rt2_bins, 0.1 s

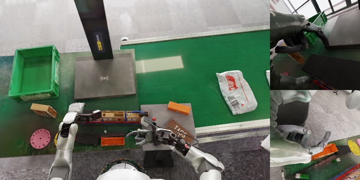R 288 -28 210, -64 73 25, 58 67 -45, 71, tips 22 101 125, 22 183 122, 2 108 56, -15 114 66, -36 110 60. L 475 278 146, 1 0 -100, -100 3 -1, 71, tips 22 -101 130, 23 -185 125, 2 -109 60, -15 -115 69, -37 -114 64. Camera 73 -34 1300, 43 -1 -90, -3 -100 -1

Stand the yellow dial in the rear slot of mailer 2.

0 128 128 128 128 128 128 47 128 128 128 128 128 128 128 128 128 128 128 128 128 128 128 128 128 131 128 128 127 54 128 128 128 128 128 128 128 128 128 128 128 128 128 128 128
